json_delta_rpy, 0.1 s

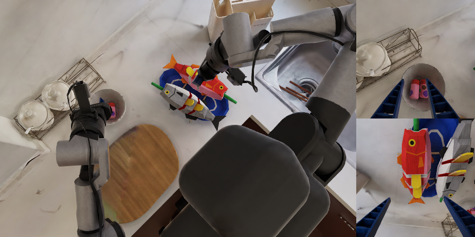R 343 -282 334, 25 6 -97, -25 97 0, 100. L 514 54 324, 61 -35 -71, -50 -87 0, 39. Camera 141 30 1240, 15 -15 -98, -70 -71 0

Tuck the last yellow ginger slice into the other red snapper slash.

{"done": true}
